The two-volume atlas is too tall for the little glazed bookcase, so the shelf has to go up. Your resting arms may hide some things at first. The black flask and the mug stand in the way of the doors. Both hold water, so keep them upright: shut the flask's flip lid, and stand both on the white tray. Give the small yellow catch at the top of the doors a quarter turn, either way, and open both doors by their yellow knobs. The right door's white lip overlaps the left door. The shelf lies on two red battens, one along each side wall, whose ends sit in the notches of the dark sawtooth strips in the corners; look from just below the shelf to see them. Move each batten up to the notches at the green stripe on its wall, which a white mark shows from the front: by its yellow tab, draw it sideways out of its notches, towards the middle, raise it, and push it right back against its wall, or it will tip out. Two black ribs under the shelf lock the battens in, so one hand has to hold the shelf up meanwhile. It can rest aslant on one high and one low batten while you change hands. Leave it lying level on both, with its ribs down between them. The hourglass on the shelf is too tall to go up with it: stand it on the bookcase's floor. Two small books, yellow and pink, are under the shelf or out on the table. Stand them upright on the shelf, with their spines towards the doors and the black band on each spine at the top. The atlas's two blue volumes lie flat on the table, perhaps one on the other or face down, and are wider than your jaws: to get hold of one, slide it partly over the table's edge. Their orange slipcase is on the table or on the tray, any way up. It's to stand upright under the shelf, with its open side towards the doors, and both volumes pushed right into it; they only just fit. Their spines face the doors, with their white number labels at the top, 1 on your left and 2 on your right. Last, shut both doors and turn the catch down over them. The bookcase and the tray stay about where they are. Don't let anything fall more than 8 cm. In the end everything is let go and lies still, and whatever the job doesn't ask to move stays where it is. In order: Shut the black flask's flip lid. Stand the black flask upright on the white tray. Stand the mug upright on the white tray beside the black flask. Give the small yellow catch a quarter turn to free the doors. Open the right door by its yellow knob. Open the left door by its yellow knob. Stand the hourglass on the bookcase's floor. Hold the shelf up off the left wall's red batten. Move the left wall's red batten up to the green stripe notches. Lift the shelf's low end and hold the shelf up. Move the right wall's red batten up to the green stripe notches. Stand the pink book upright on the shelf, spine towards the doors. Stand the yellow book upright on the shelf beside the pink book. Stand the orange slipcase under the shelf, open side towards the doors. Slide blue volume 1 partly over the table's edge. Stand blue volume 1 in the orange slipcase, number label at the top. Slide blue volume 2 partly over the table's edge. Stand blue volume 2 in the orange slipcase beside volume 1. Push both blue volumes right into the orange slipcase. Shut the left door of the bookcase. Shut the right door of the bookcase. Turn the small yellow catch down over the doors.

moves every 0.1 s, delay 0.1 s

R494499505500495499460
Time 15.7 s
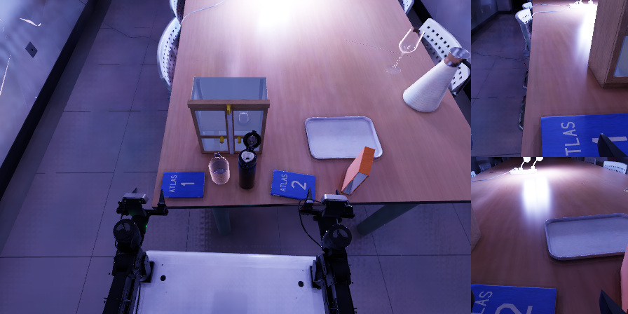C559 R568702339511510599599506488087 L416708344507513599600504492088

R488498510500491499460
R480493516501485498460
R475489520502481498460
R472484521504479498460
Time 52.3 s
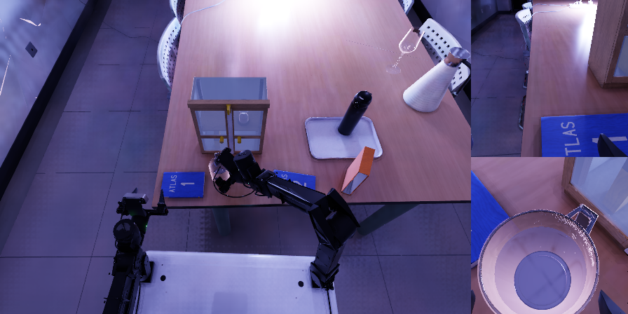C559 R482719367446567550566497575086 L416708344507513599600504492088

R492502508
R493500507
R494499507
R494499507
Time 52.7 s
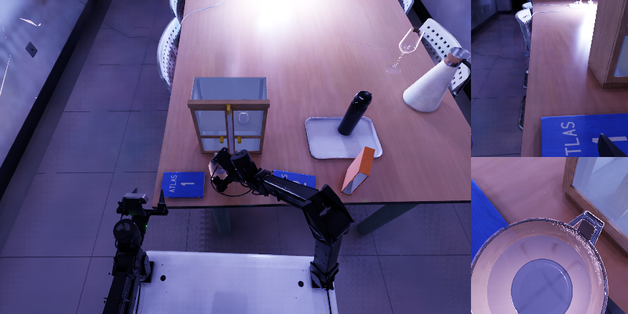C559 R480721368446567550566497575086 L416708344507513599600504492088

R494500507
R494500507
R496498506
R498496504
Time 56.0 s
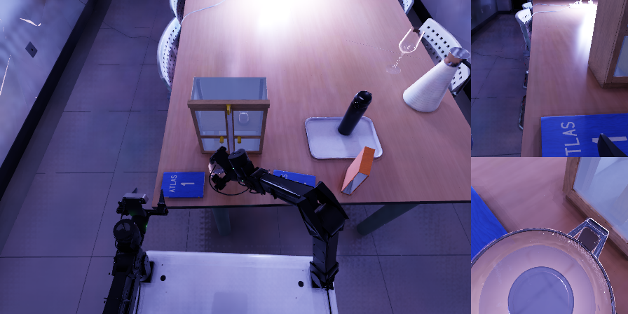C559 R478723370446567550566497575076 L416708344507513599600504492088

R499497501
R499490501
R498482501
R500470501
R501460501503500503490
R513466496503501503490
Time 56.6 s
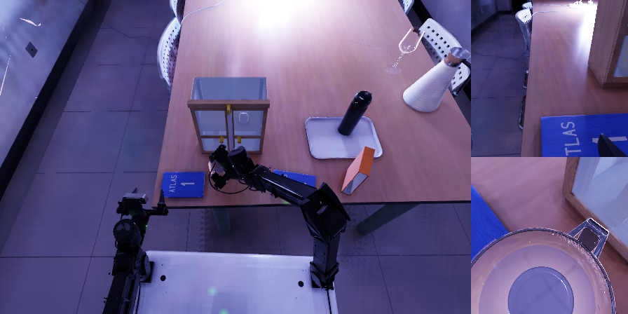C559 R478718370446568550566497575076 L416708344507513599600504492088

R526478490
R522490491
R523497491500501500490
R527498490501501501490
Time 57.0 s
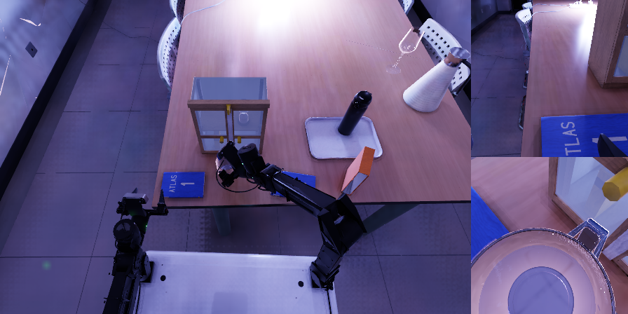C559 R487711367447567552568497573076 L416708344507513599600504492088

R525497492
R527496496503503502490
R530495496503505502490
R525494497502504502490
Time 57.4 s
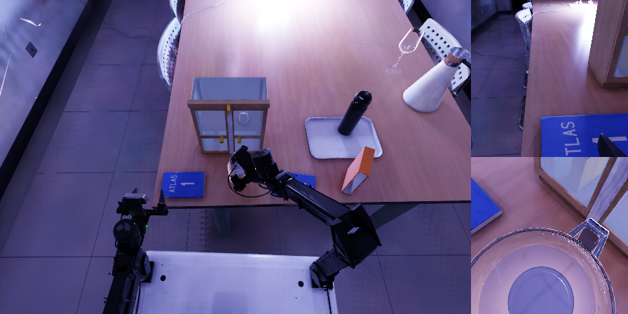C559 R498712363449568553571497571076 L416708344507513599600504492088

R527494503503506502490
R531496504502508502490
R527496504502508501490
R527495509502510501490
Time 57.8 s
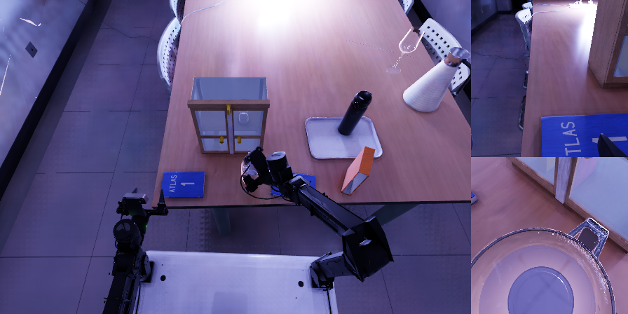C559 R510712364455567559577497563076 L416708344507513599600504492088

R531495512502512501490
R529496511501512501490
R528496514501513501490
R529495517501514502490
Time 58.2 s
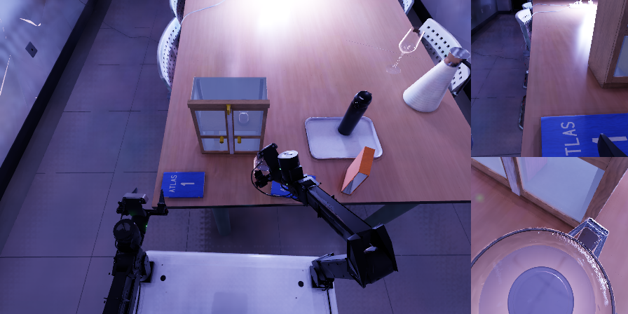C559 R521711367463567565585496552076 L416708344507513599600504492088

R526495515502513501490
R527494518502514500490
R528493521502515501490
R525493520502514501490
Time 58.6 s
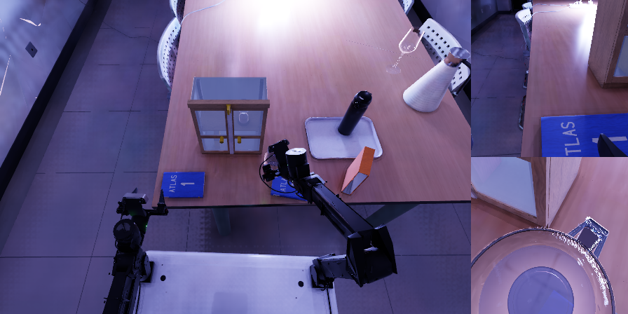C559 R532711372475567570593497536076 L416708344507513599600504492088

R527494521502514501490
R529494523502515501490
R525494520502513501490
R527493520502513500490
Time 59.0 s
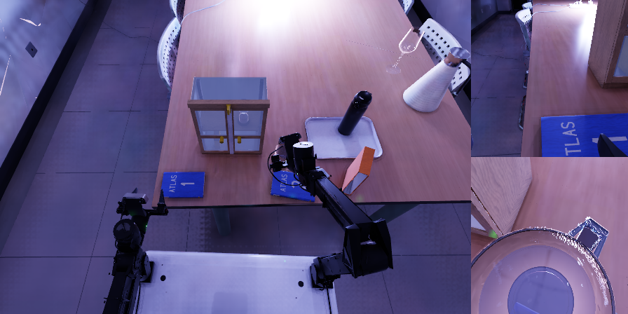C559 R543710379488567573598497519076 L416708344507513599600504492088

R530493522502513500490
R527494520502512500490
R528495519502512500490
R530495521502513500490
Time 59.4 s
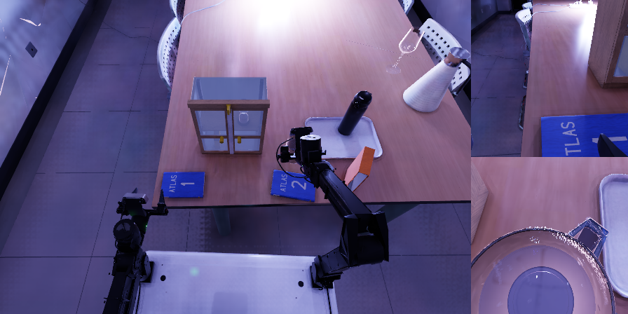C559 R553709386499567574600497504076 L416708344507513599600504492088

R526495519502511500490
R529494519502511499490
R531494520502511500490
R528494518502510500490
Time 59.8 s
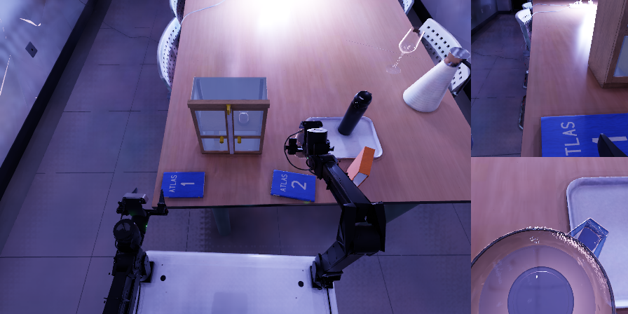C559 R562709392508567574600497492076 L416708344507513599600504492088

R529495518502510499490
R531495520502510499490
R526495518502509500490
R529495518502509499490
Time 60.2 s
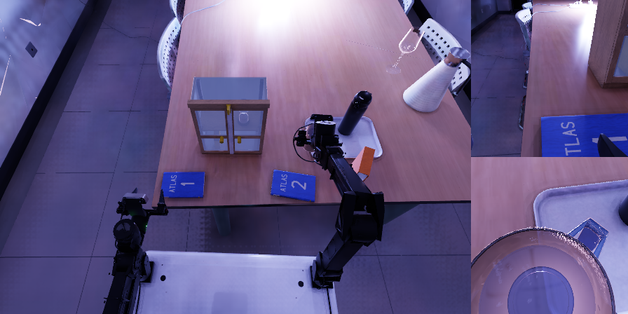C559 R574709399517567572598497480076 L416708344507513599600504492088

R531495521502509499490
R527495518502508499490
R529496518502508499490
R530496521502507499490
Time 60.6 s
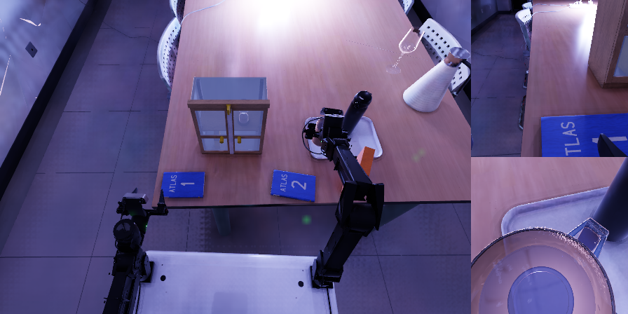C559 R584709406524567570596497471076 L416708344507513599600504492088

R525496518502506499490
R516506511502504499490
R509513507502503499490
R506514506
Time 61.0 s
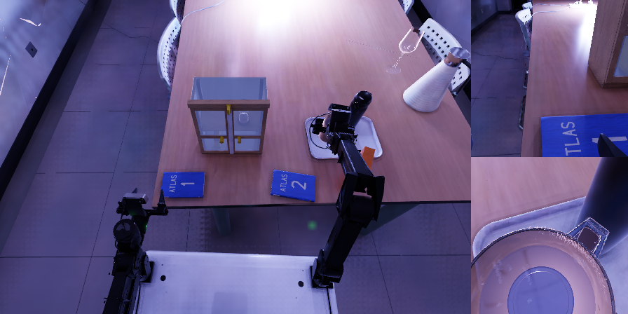C559 R592712411528567569594497465076 L416708344507513599600504492088

R504506504503502499490
R503502504503502499490
R503502505503501499490
R503505503503501499490
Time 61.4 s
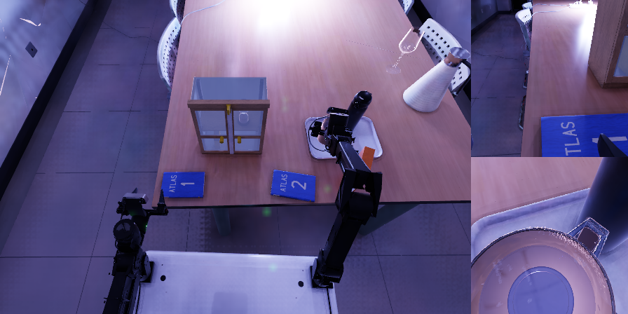C559 R592717412528567568594497465076 L416708344507513599600504492088

R503505502503501499490
R503500503503501499490
R503498504503501499490
R502500503503501499490
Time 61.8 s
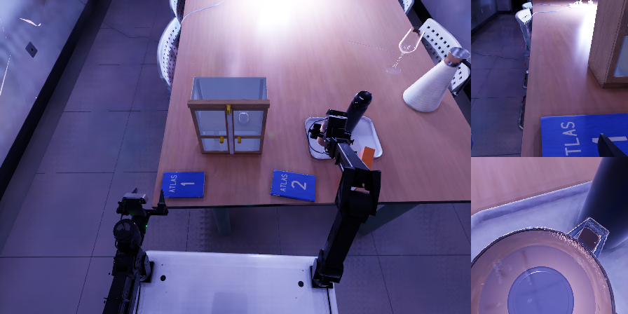C559 R592720412528567568594497465076 L416708344507513599600504492088

R502503503
R502502503
R502498503
R502497502
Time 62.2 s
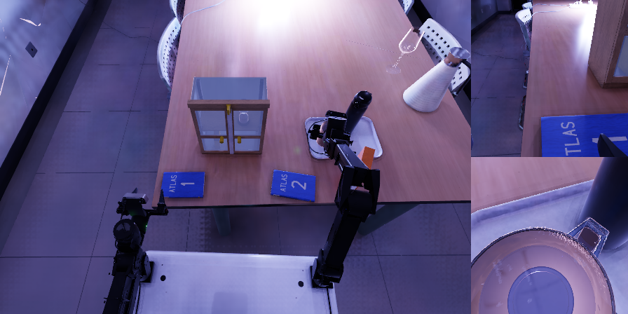C559 R592722412528567569594497465076 L416708344507513599600504492088

R502497501
R502497501
R502497501
R502497501
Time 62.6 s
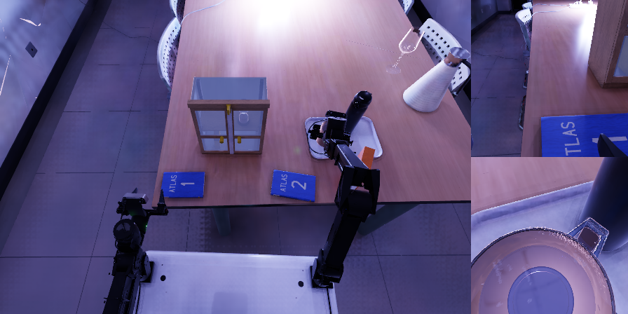C559 R593722412528566569593497465076 L416708344507513599600504492088

R502497501
R502497501
R501497501
R501498501
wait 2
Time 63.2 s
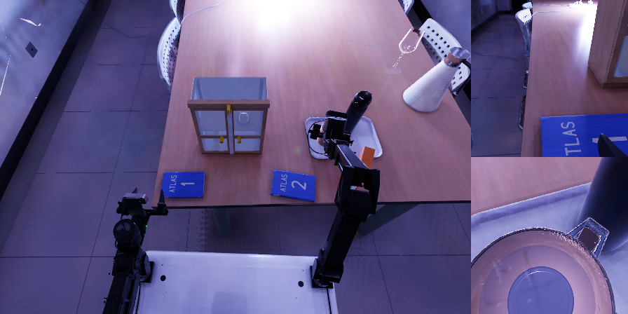C559 R593721412529566570593497464076 L416708344507513599600504492088

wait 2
R500499500500500500514
R500499500500500500512
R500499500500500500510
R499506495497500501500
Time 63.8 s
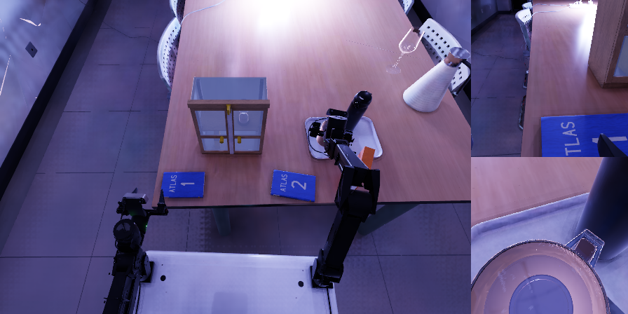C559 R593719414530563572593497463085 L416708344507513599600504492088

R498509494496500501500
R498509494496500501500
R498509494496500501500
R496504488496499501500
R494499482496499501500
R491491474496499501500
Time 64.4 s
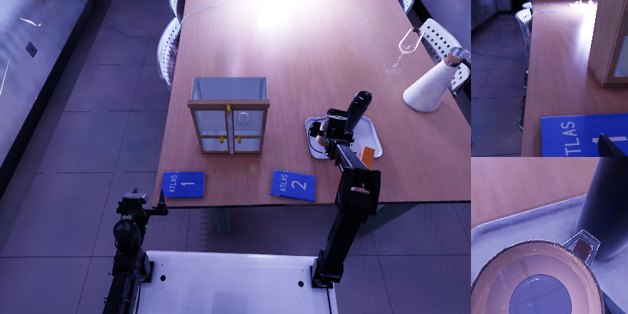C559 R593717412530563572593498463086 L416708344507513599600504492088

R489488469496500501500
R484486467496499501500
R481486467497498501500
R474489473499497501500
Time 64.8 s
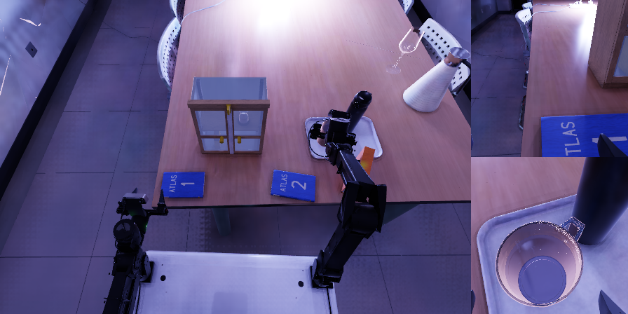C559 R590709404530562573593498463086 L416708344507513599600504492088

R468492480501496500500
R466495484502495500500
R467493486504495500500
R468491487504496500500
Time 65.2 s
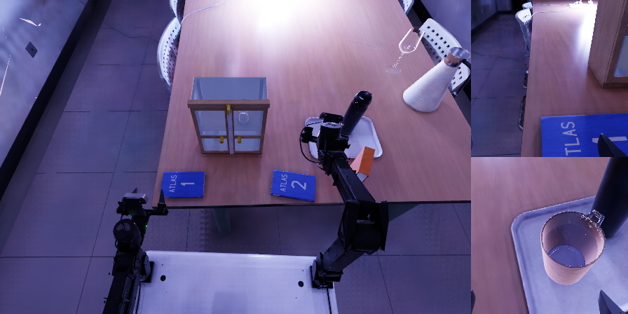C559 R577701397526557578595500469086 L416708344507513599600504492088

R467491488503497500500
R467492487503497499460
R468493487502497499460
R468493488502498499467
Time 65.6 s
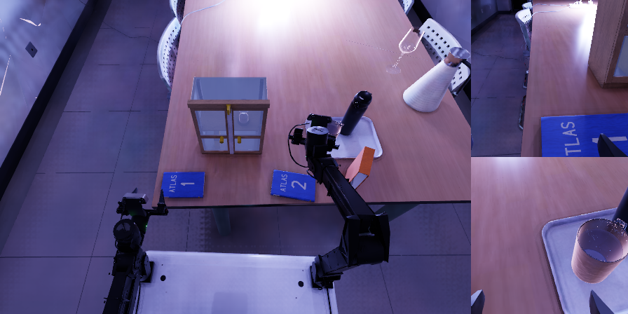C559 R564694393523549584596501473063 L416708344507513599600504492088

R469493488502498499486
R468493487502498499495
R469493488502498498500
R469493489502498498500
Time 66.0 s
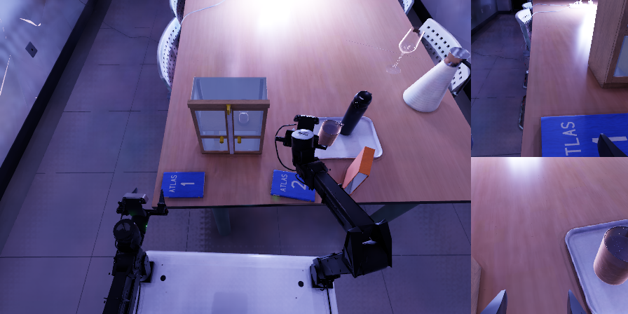C559 R551688390520543588597502477040 L416708344507513599600504492088

R469492490502499498500
R469490490503499498500
R469489491504499498500
R469489491504498498500
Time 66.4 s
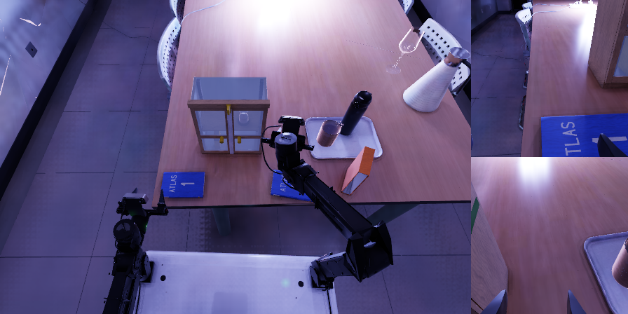C559 R538682387518536591598502480040 L416708344507513599600504492088

R469489492504498498500
R468491493503498497500
R467491494504498497500
R468492494504498496500
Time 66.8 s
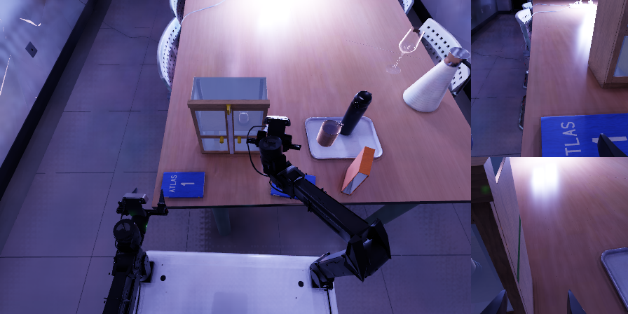C559 R527675385516529594598503482040 L416708344507513599600504492088

R468491494504498496500
R467490495505498496500
R467490495505498496500
R467491495505497496500
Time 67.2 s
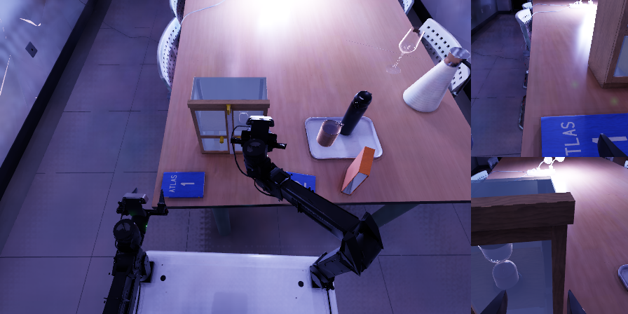C559 R513667383513518597599503486040 L416708344507513599600504492088

R467490494505497495500
R469492495505497495500
R479497497503498496500
R482499498502498496500
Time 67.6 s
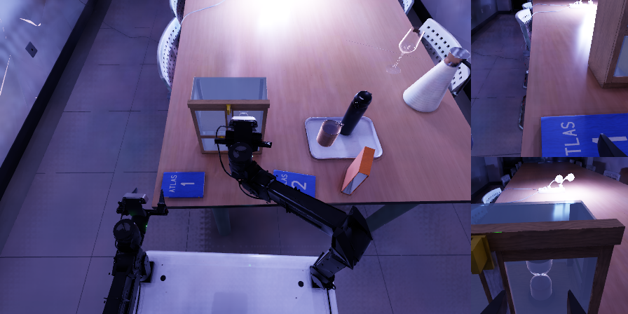C559 R502662381510510599599503489040 L416708344507513599600504492088

R482500498501498496500
R481501497501497496500
R484502498500498496500
R487503498500498496500
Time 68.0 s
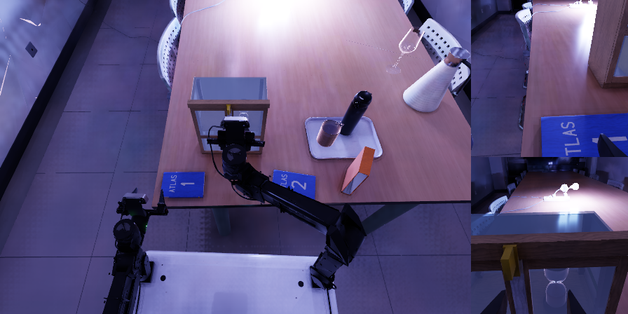C559 R495658380508504600600503491040 L416708344507513599600504492088

R489504499500498496500
R489505499500498496500
R489505499499498496500
R489505499499498496500
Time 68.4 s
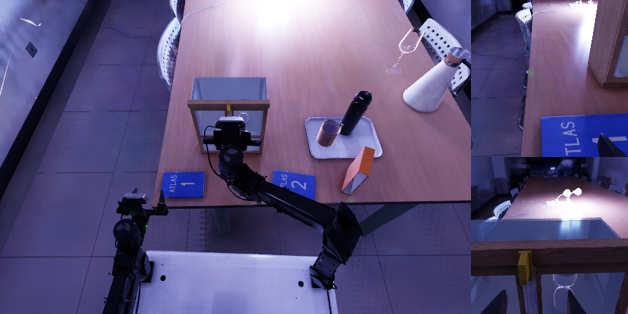C559 R492656380507502600600502493040 L416708344507513599600504492088

R490506499499498496500
R492508500499499496500
R494508500498499496500
R495508500498499496500
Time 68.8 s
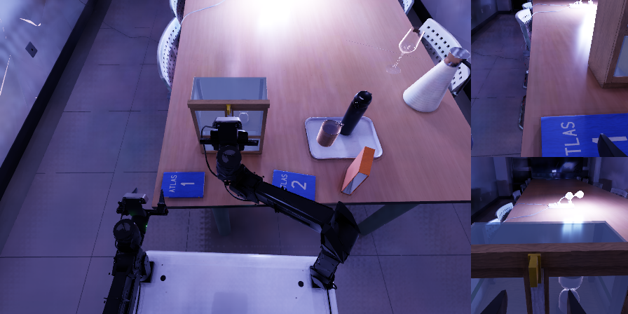C559 R490655379507500600600502493040 L416708344507513599600504492088

R495509500498499496500
R496510500498499496500
R496510501498499496500
R495510501498499496500
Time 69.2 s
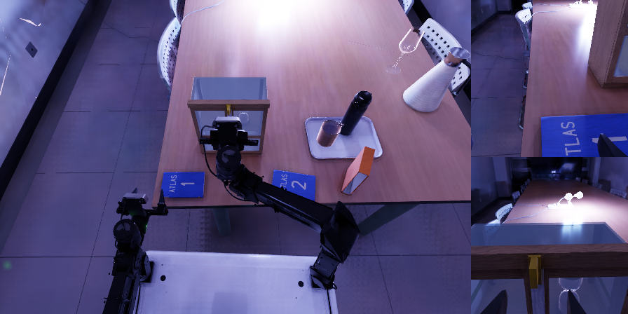C559 R490655379507500600600502493040 L416708344507513599600504492088

R495510501497498496500
R496510500497498496500
R496510500497499496500
R496509500498499497500
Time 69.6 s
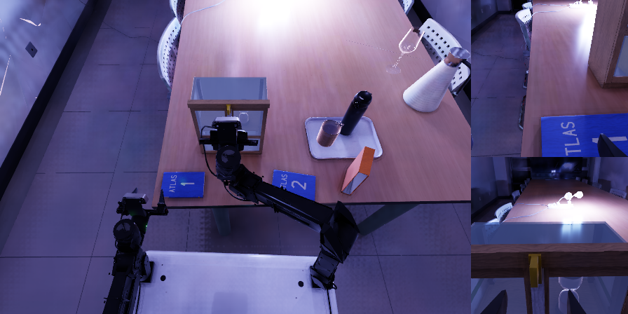C559 R490655379507500600600501493040 L416708344507513599600504492088

R496509500498499497500
R496509500498498497500
R496509500498498497500
R496509500498499497500
R496509500498499497500
R496509500498499497500
R496509500498498497500
R496509500498498496500
R496509500498499496500
R496509500498499497500
R496509500498499497500
R496509500497498496500
R496509500497498496500
R496509500498498496500
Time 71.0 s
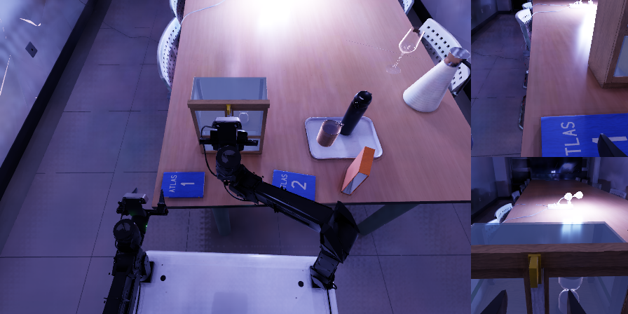C559 R490655379507500600600502493040 L416708344507513599600504492088

R496508500498499497460
R496508500498499497460
R496508500498499497474
R496508500498498497494
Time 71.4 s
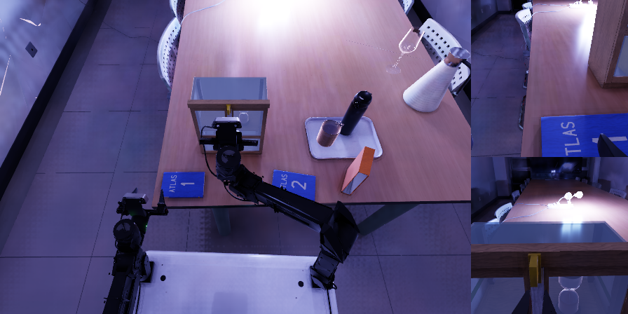C559 R490656379507500600600502493003 L416708344507513599600504492088

R496508500498498497500
R496508500498499497500
R496508500498499497500
R496508500498498497500
R496509500498498497500
R496508500498499497500
R496508500498499497500
R496508500498499497500
R496508500498498497500
R496508500498498497500
R496508500498498497500
R496508500498499497500
R496508500498499497500
R496508500498499497500
R496508500498498497500
R496508500498498497500
R496508501498498497500
R496509500498499497500
R496508500498499497500
R496508500498499497500
R496508500498498497500
R496509500498498496500
R496509500498498496500
R496509500498499497500
R496508501498499497500
R496508500498499497500
R495508500498498496500
R496509500498498496500
R496509500498498497540
R496509500498499497540
